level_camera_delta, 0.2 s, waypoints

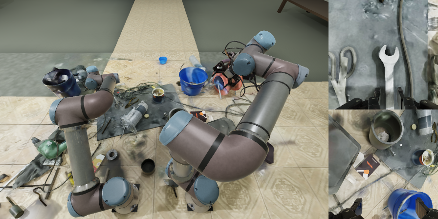R 319 532 651, -23 92 33, -71 -39 59, 87. L -508 909 831, 4 99 -12, -95 0 -31, 30. Camera 948, 0 77 63, 100 0 0

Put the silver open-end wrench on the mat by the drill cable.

R500500500500500500501 L502511501500500500470
